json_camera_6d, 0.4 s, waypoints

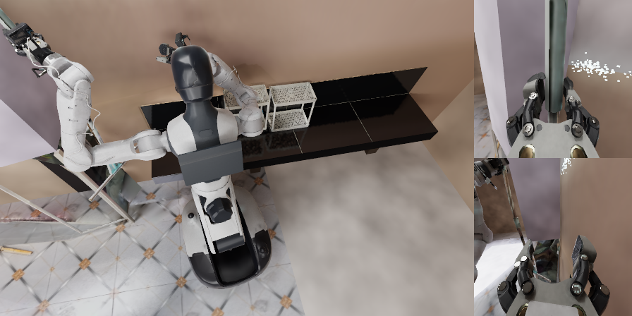R -377 -506 1234, -96 -13 -24, -3 -82 57, 80. L -753 -427 862, -76 -64 -13, 57 -75 33, 32. Camera 1480, -1 -54 -84
{"right": {"position": [-0.377, -0.506, 1.234], "rotation": [0.275, -0.556, -0.785, -0.029, -0.821, 0.571], "gripper": 0.080}, "left": {"position": [-0.753, -0.427, 0.862], "rotation": [0.310, -0.179, -0.934, 0.570, -0.751, 0.333], "gripper": 0.032}}

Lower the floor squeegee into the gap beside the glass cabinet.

{"right": {"position": [-0.378, -0.506, 1.234], "rotation": [0.274, -0.555, -0.785, -0.029, -0.821, 0.570], "gripper": 0.080}, "left": {"position": [-0.826, -0.348, 0.989], "rotation": [0.369, -0.291, -0.883, 0.310, -0.857, 0.412], "gripper": 0.000}}
